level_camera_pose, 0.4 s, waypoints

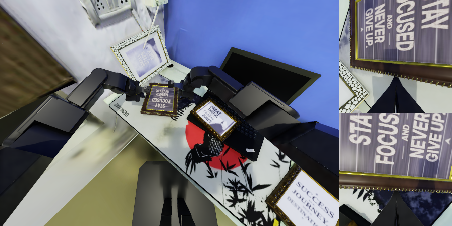R 54 458 360, -37 93 1, -2 -2 100, 0. L -154 447 366, 37 88 28, -10 34 -93, 0. Base. Camera 494, -1 86 50, 100 1 0
R513614340463593501498498600000 L462612342537588528490534407000 B500500500

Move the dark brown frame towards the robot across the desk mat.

R511614330461592501509503600000 L459611336539588526482535408000
